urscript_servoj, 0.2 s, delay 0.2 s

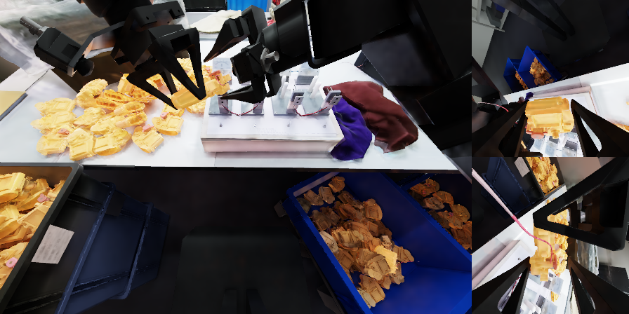R joints -69 26 53 -114 -32 55 35, 465 55 782, 17 84 -51, 44 40 81, 59. L joints 100 -46 -86 117 -37 -43 73, 419 105 779, -36 -45 -81, 34 75 -57, 66. Torso joints 140. Base. Camera 219 27 935, 50 0 -86, 0 -100 0
servoj([-1.2077, 0.4504, 0.9305, -1.9877, -0.5554, 0.9659, 0.6154]) # right
rq_move(106) # right
servoj([1.7492, -0.8034, -1.4958, 2.0448, -0.6417, -0.7442, 1.2743]) # left
rq_move(87) # left
set_torso([0.140])
set_base([0.000, 0.000, 0.0000])

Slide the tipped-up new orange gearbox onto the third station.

servoj([-1.1995, 0.4504, 0.9397, -1.9873, -0.5518, 0.9656, 0.6154]) # right
rq_move(102) # right
rq_move(132) # left
set_base([0.000, 0.000, 0.0001])
